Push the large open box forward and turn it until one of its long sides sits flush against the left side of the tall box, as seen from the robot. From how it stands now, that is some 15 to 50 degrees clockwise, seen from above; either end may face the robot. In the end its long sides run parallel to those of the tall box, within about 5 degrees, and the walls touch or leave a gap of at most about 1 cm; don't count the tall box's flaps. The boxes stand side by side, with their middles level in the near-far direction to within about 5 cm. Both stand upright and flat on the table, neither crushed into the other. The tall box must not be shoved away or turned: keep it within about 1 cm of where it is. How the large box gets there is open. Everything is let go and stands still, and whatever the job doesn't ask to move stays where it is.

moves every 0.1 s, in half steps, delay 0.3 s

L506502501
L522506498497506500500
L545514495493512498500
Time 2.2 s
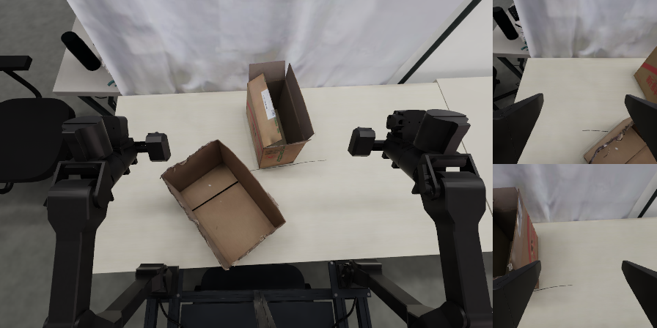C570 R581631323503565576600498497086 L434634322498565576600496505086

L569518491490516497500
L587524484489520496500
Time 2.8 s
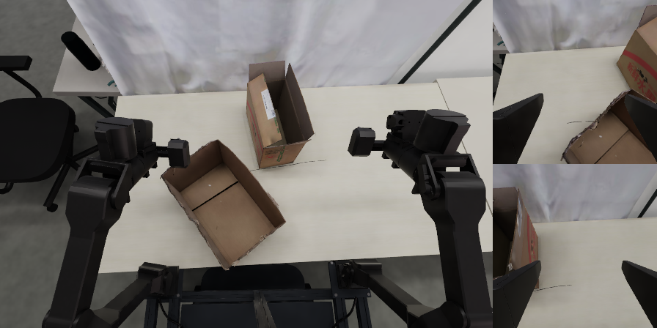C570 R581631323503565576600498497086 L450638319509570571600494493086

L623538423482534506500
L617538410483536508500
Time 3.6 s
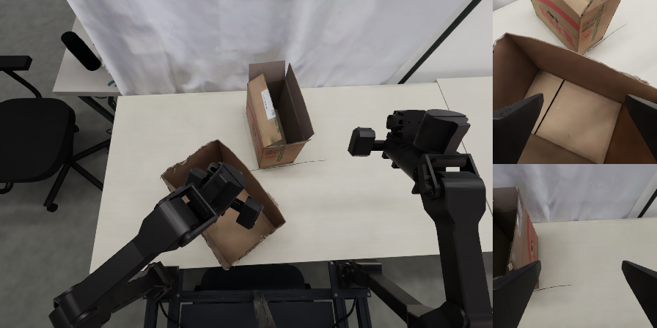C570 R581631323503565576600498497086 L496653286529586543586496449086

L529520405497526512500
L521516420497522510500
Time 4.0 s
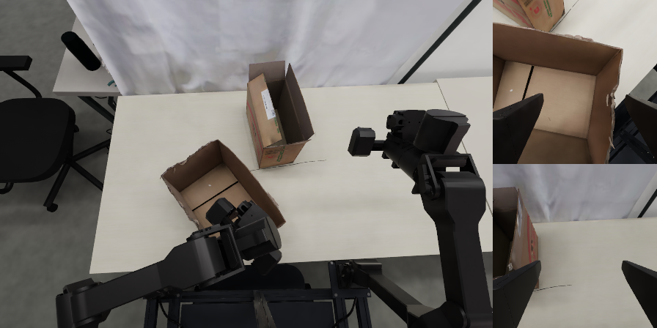C570 R581631323503565576600498497086 L506658266529590533575501434086

L503506472501508504500
L503502490
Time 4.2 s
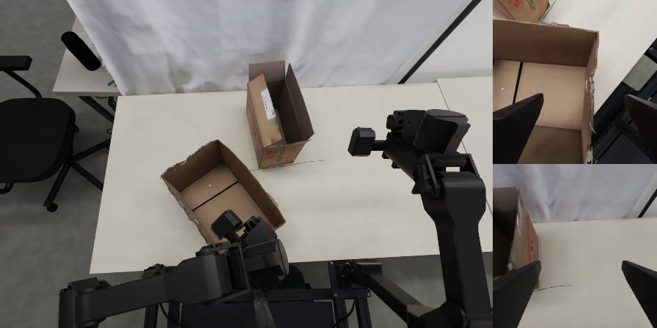C570 R581631323503565576600498497086 L509660255528591530568503427086

hold
hold
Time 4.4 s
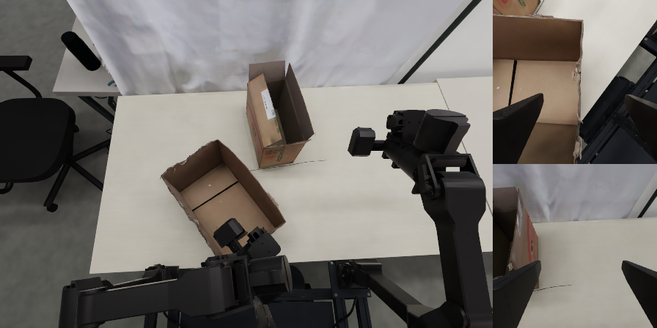C570 R581631323503565576600498497086 L509661251527592529565505424086

hold
hold
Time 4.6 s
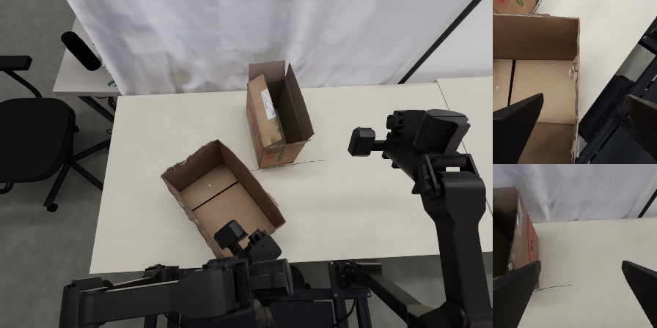C570 R581631323503565576600498497086 L509661250527592529565505424086

L498512501500500500473
L497522502500500500473
L497530505500500500486
L497528505500502500508
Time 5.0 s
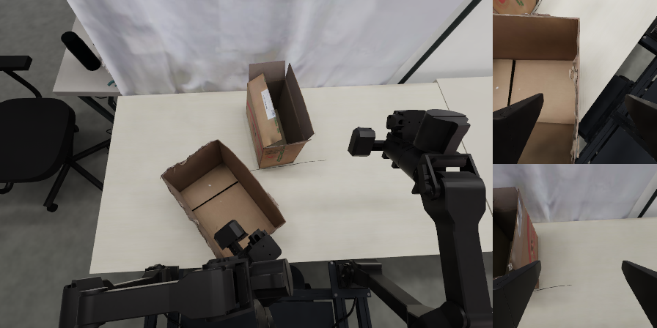C570 R581631323503565576600498497086 L509662250527592529565505424080

L497526502
L498516501
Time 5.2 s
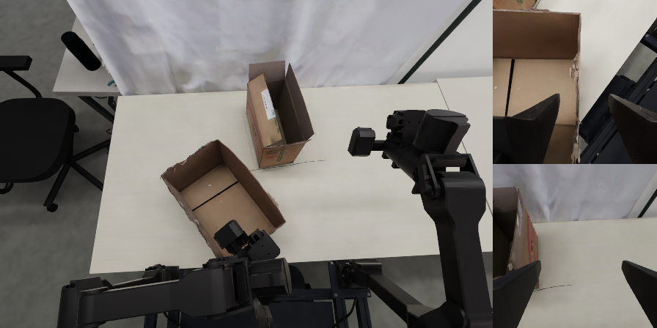C570 R581631323503565576600498497086 L509664251527592529565505424056

L498514501500500500472
L498518501500502500472
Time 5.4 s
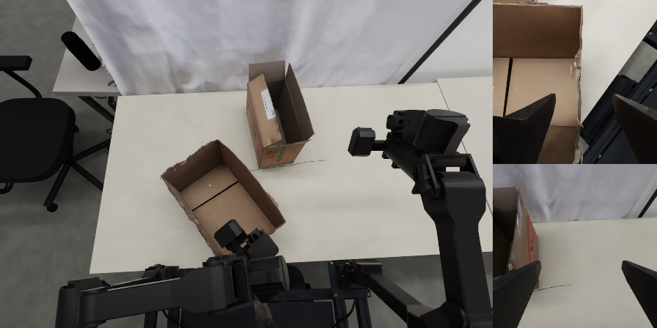C570 R581631323503565576600498497086 L508667251527592529564505424060

L497518502500502500486
L498516501500500500508
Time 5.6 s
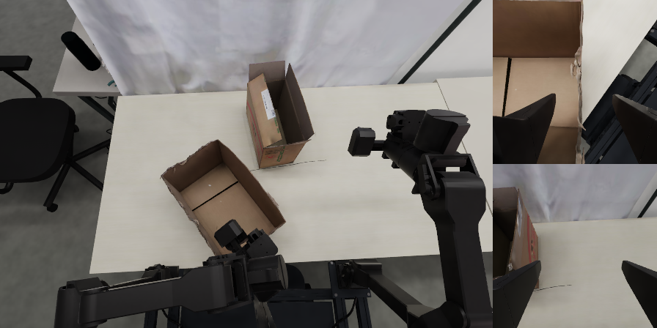C570 R581631323503565576600498497086 L508669251527592529564505423053

L498514501
L498514501
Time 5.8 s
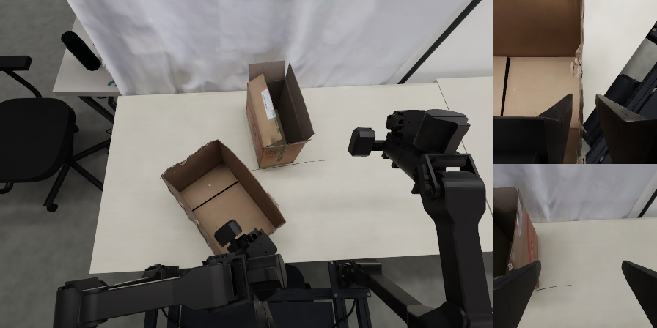C570 R581631323503565576600498497086 L508670252527592529564505423029

L500512503
L500512503
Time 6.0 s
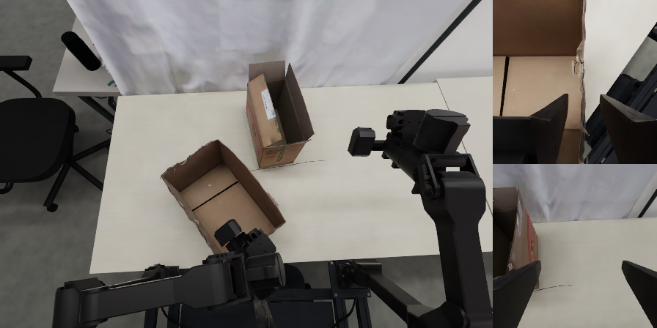C570 R581631323503565576600498497086 L508672252527592528563505423033

L498510501500502500500
L498510501
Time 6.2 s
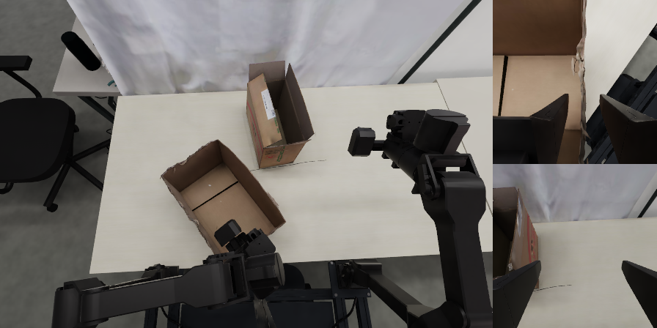C570 R581631323503565576600498497086 L508673252527592529564505423033

L498508501
L500506500499500498487
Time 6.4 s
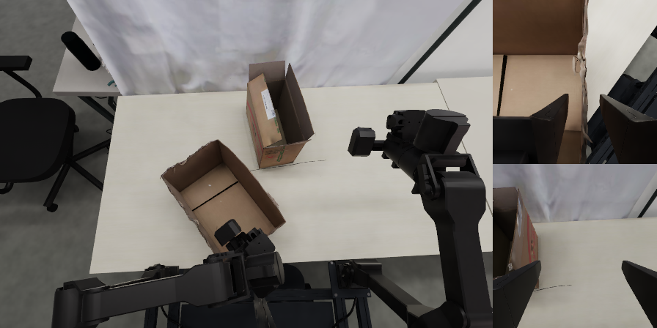C570 R581631323503565576600498497086 L507675252527592529564505423033

L500508500500500500487
L500506500
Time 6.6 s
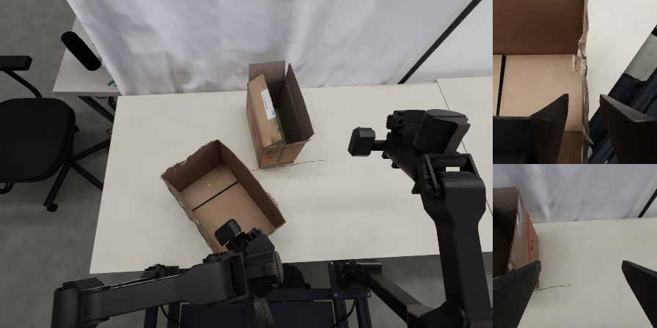C570 R581631323503565576600498497086 L507675252527592528563505423033

L500504500500500500483
L500500500500500500479
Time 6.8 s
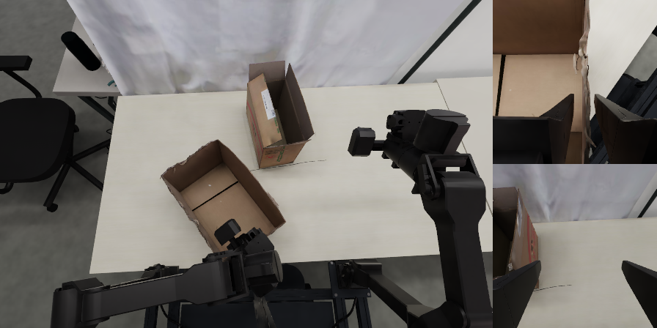C570 R581631323503565576600498497086 L507676252528592528563505423019

L502500499500500500493
hold
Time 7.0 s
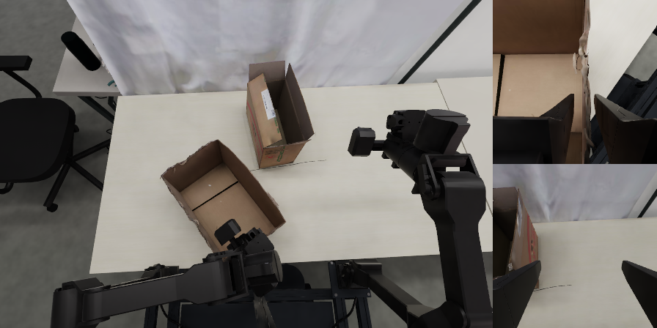C570 R581631323503565576600498497086 L507677252527592528563505423014

hold
hold
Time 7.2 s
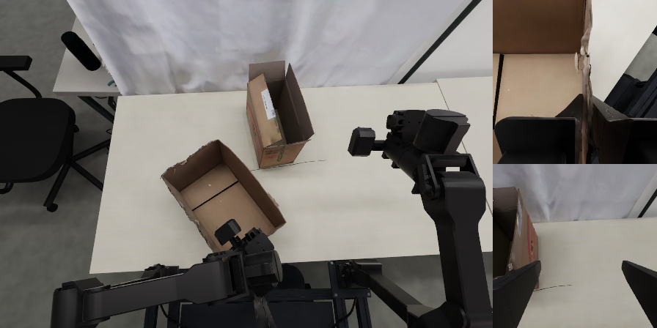C570 R581631323503565576600498497086 L507677252528592528563505423003

L498490501
L499480498
L500482500
L500494500
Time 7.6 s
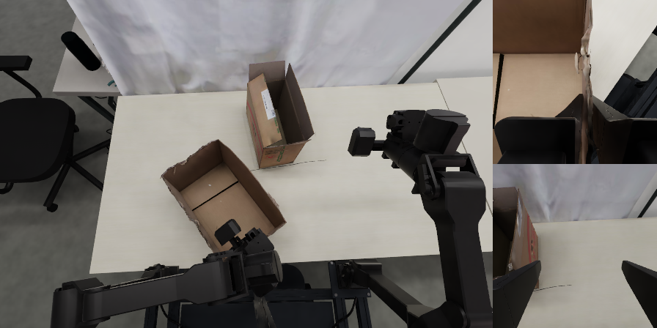C570 R581631323503565576600498497086 L507676252527592528563505423003

hold
hold
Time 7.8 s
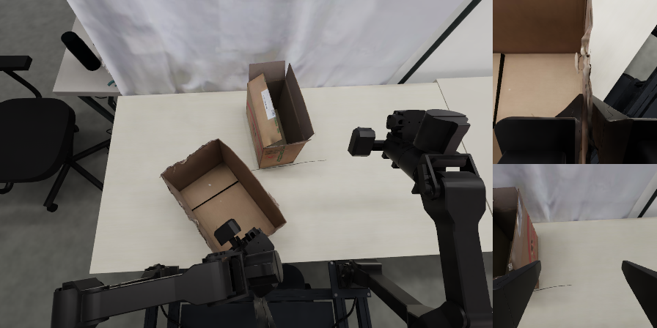C570 R581631323503565576600498497086 L507675252527592528563505423003

L496500511500504500497
L492500522
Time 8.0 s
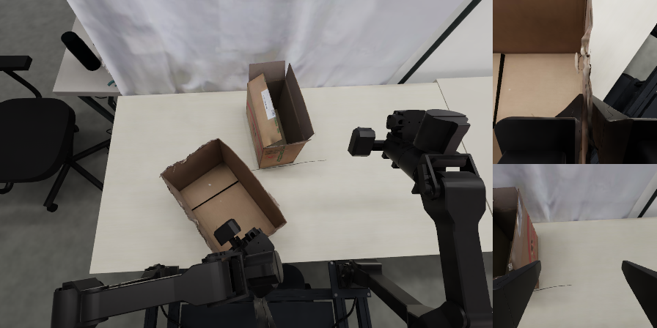C570 R581631323503565576600498497086 L507674252527592528563505423003

L491498530502506499497
L491498527
L491498527500506500497
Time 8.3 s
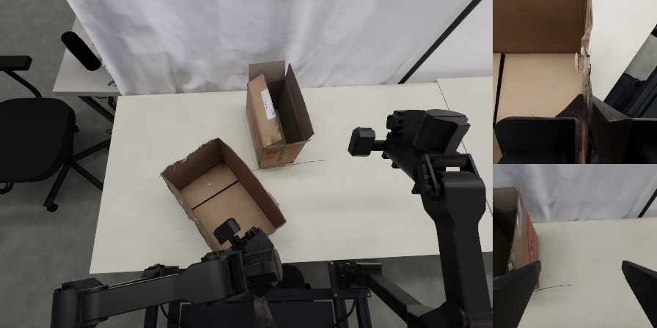C570 R581631323503565576600498497086 L507674254527592528562505422003

L490498529500506500497
L490498529502506499497
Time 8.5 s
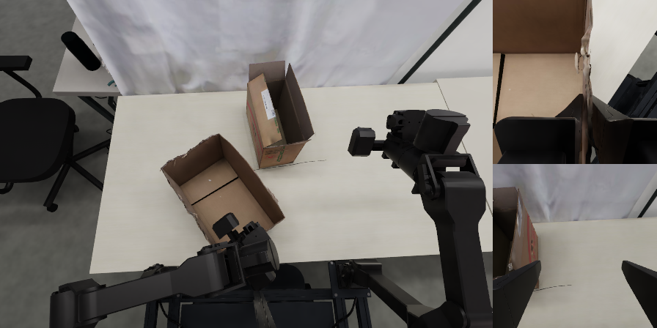C570 R581631323503565576600498497086 L506674256528592527561505421003

L491500527502506499497
L494500518
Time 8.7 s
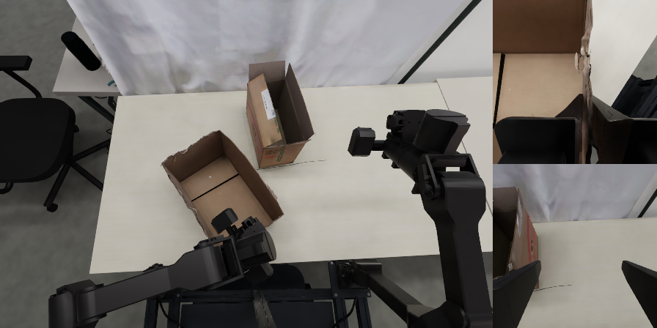C570 R581631323503565576600498497086 L505674259529592527560505420003

L494498518500504500497
L493498523500504500497
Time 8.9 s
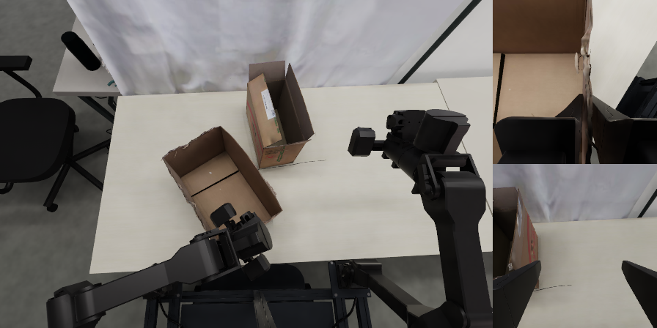C570 R581631323503565576600498497086 L504674262529592526558505419003

L490498529502506499497
L491498527502508499497
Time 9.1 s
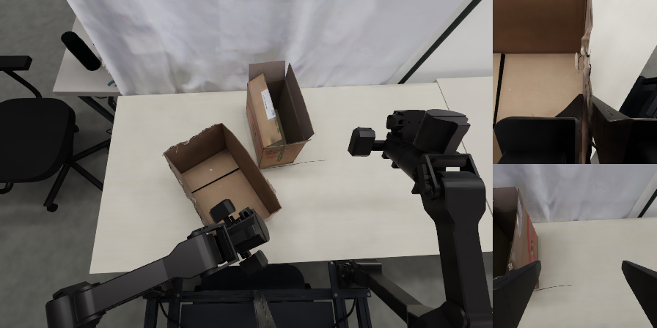C570 R581631323503565576600498497086 L503674263530592526557505418003

L490498529502506499497
L490498529500506500497
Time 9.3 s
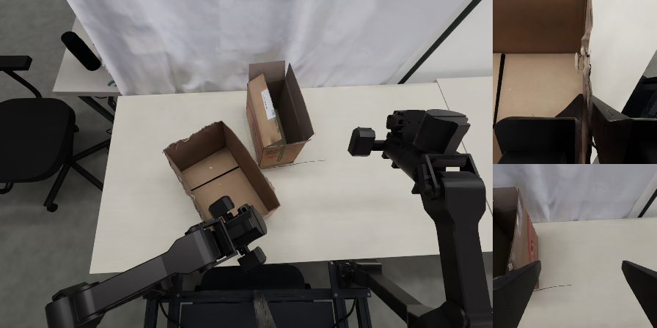C570 R581631323503565576600498497086 L502674266530592525556505417003

L491498527
L494498528502506499497
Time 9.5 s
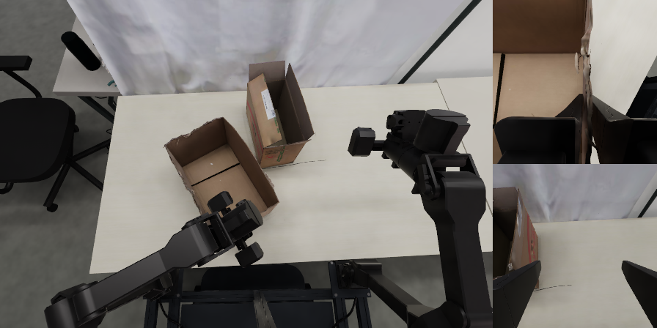C570 R581631323503565576600498497086 L501674269531592525554505416003

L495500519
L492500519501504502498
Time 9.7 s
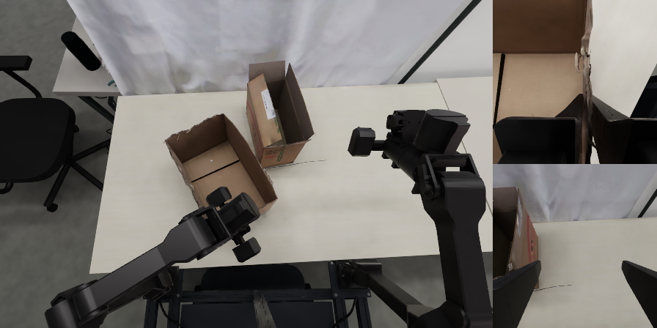C570 R581631323503565576600498497086 L500674272531592524552505415003

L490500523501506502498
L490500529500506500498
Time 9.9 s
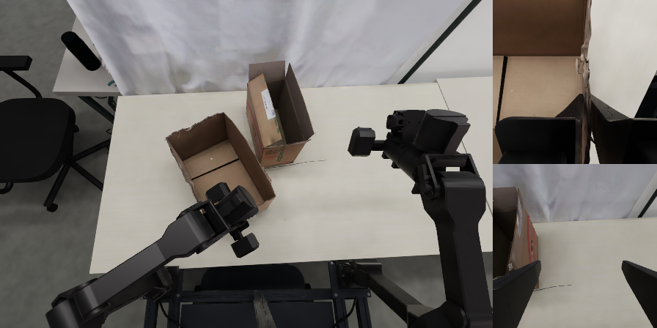C570 R581631323503565576600498497086 L499674274532592524551504414003

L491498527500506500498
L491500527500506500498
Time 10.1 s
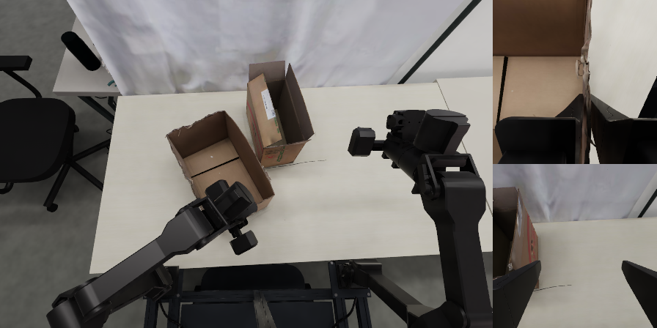C570 R581631323503565576600498497086 L499674275532592524550505414003

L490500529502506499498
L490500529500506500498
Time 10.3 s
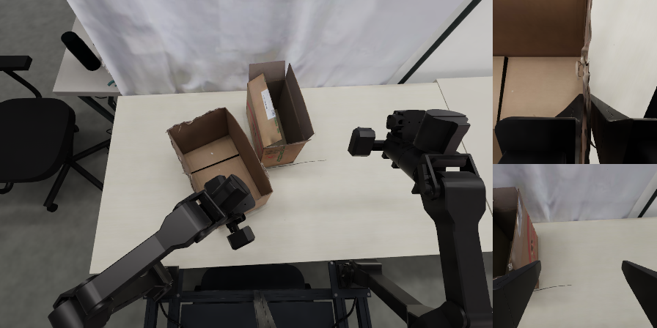C570 R581631323503565576600498497086 L497674279533592523548505412003

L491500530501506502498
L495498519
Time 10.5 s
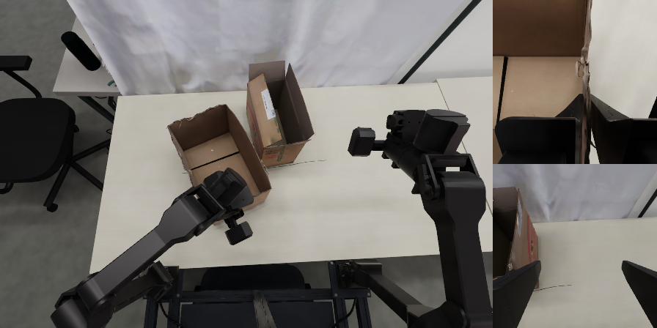C570 R581631323503565576600498497086 L496674281533592522546505411003

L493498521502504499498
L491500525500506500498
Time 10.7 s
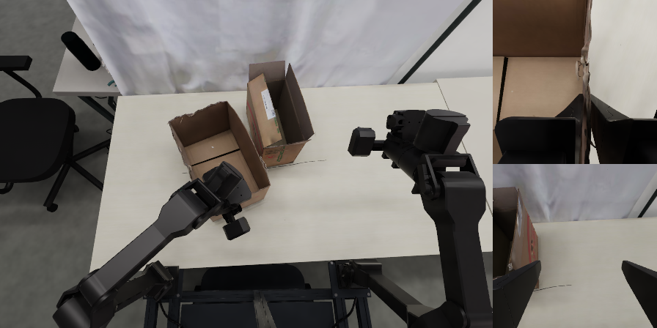C570 R581631323503565576600498497086 L495674284534592522544505410003

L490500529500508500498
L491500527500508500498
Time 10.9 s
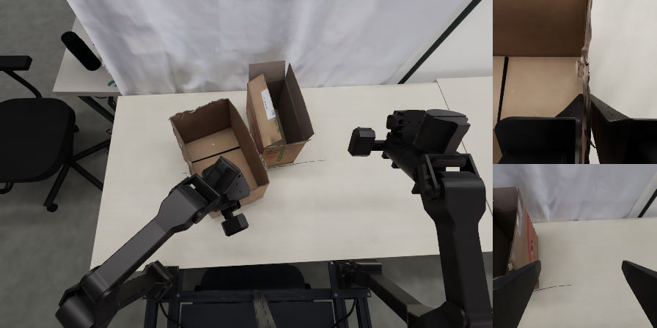C570 R581631323503565576600498497086 L494674286534592521543505410003

L491500527500506500498
L490500529501506502498
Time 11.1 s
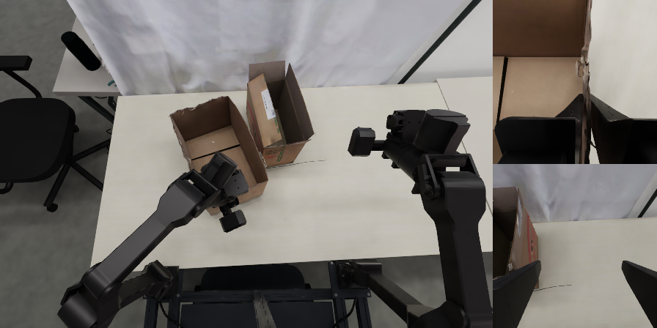C570 R581631323503565576600498497086 L493674289534592520541505409003

L490498529503508500498
L490500529500508500498
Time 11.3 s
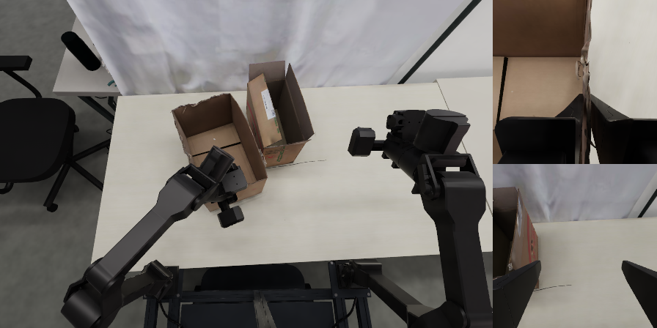C570 R581631323503565576600498497086 L492674291535592520539505408003

L492500519
L494500518500504500498
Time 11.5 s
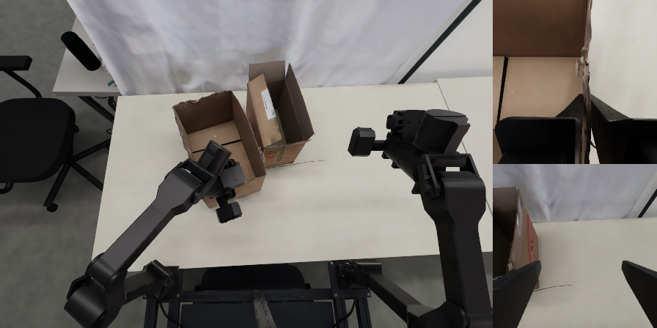C570 R581631323503565576600498497086 L491674294535592519537505407003

L493500523503508500498
L491500527500508500498
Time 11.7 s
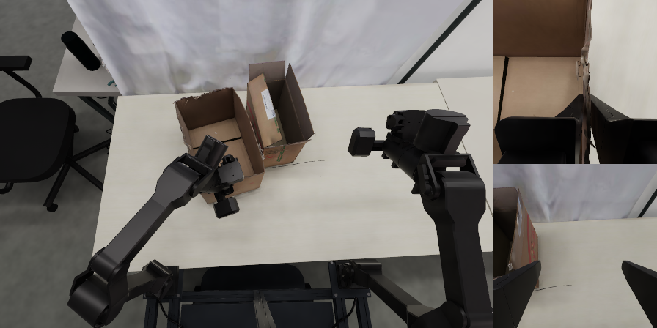C570 R581631323503565576600498497086 L490674296536592519535506406003

L491500525500508500498
L492500522500506500498
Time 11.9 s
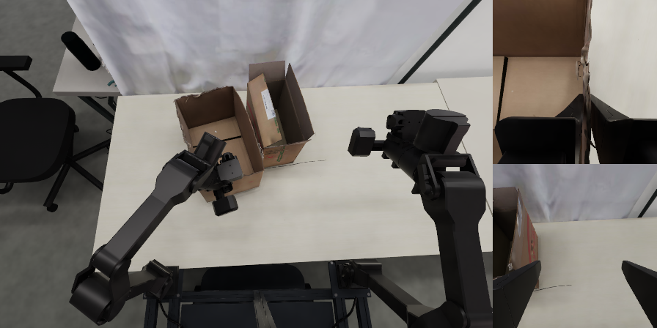C570 R581631323503565576600498497086 L490674298536592518534505406003

L492500519501506502498
L494502518501506502498
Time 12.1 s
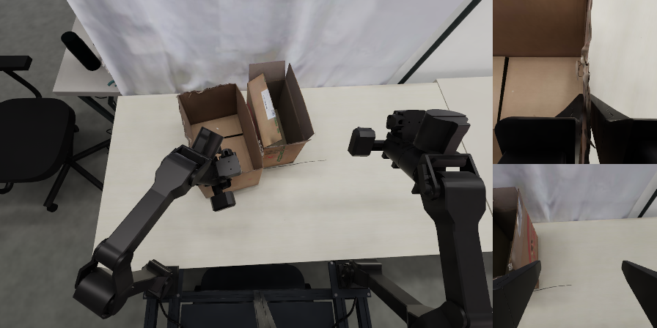C570 R581631323503565576600498497086 L489674301537592517530505405003

L495500517
L494500515500504500498
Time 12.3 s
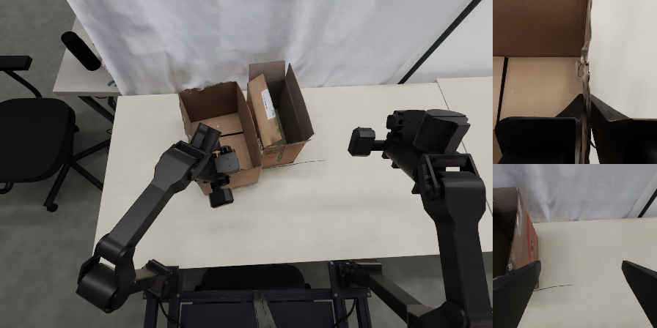C570 R581631323503565576600498497086 L488674303537592516528505404003

L496500514500506500498
L496500514
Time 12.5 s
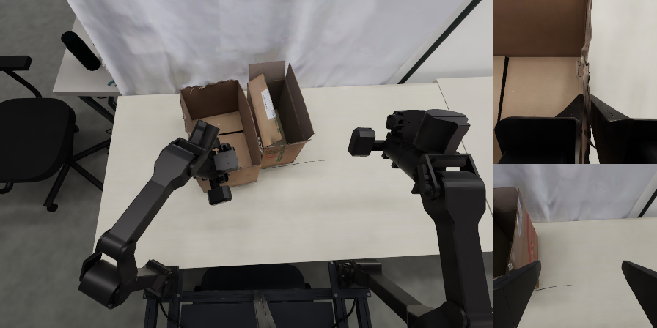C570 R581631323503565576600498497086 L487674304537592516527506404003

L496500511
L497500510500504500498
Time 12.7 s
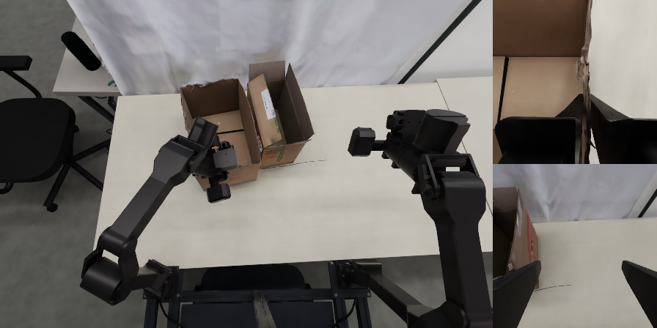C570 R581631323503565576600498497086 L487674306537592515525506403003

L500500510
L502502509
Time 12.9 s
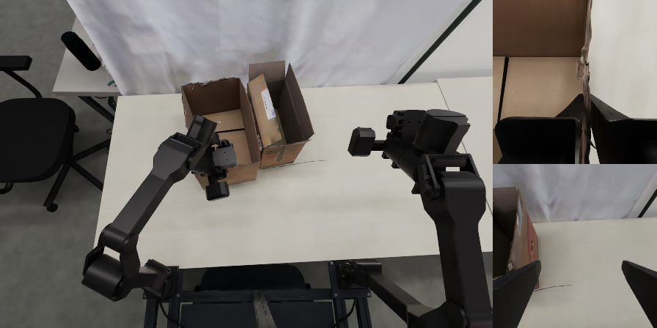C570 R581631323503565576600498497086 L486674307538592514524506403003

L503500508
L503500508
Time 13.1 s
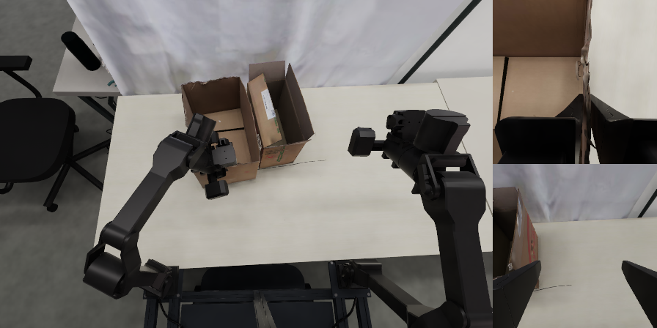C570 R581631323503565576600498497086 L486674308538592514523505403003

L503502510
L503502510
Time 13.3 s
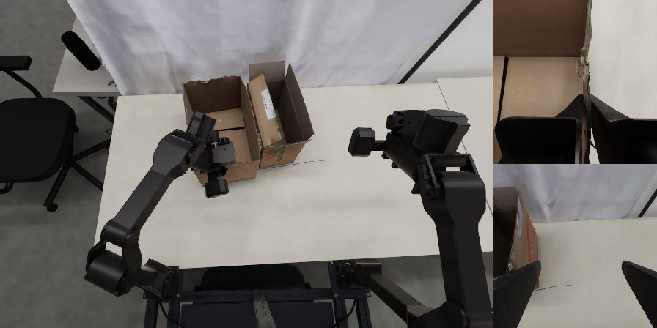C570 R581631323503565576600498497086 L486674308538592514522505403003

L503502510
L505502509
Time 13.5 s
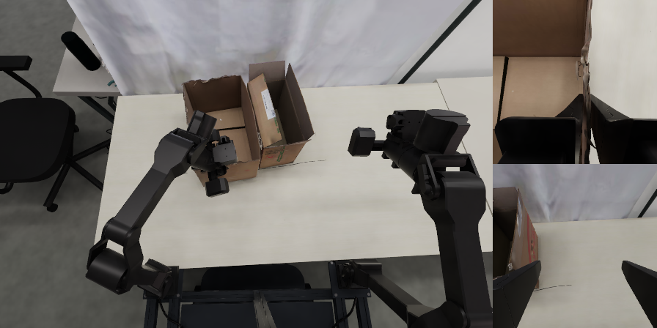C570 R581631323503565576600498497086 L486674309538592514522506403003

L505500509
L502502506
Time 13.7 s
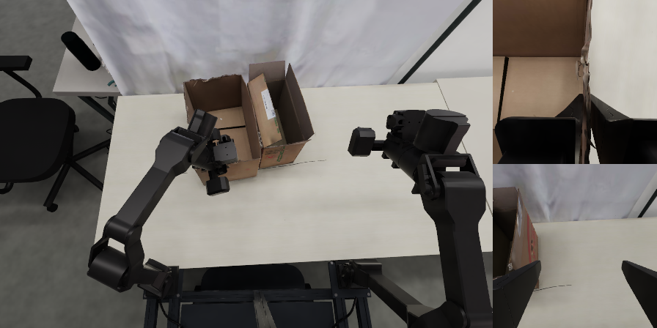C570 R581631323503565576600498497086 L487674310538592514522506403003

L501502504
hold
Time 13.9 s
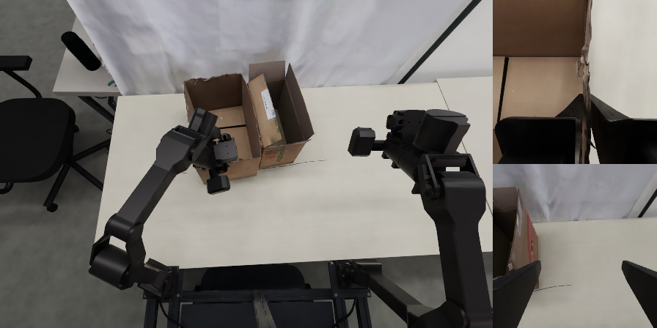C570 R581631323503565576600498497086 L487674311538592514522506403003

hold
hold
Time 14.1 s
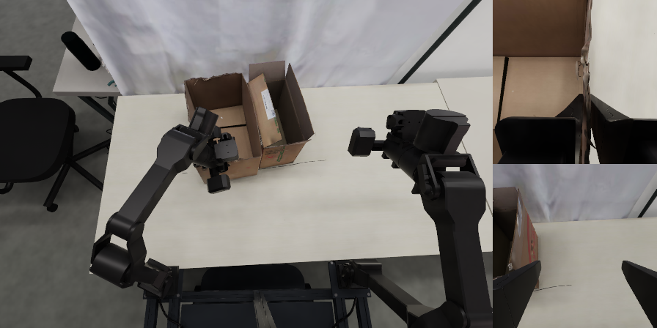C570 R581631323503565576600498497086 L487674312538592514522506403003

L507506502
L512512503500498500498
L510510500
L504508499
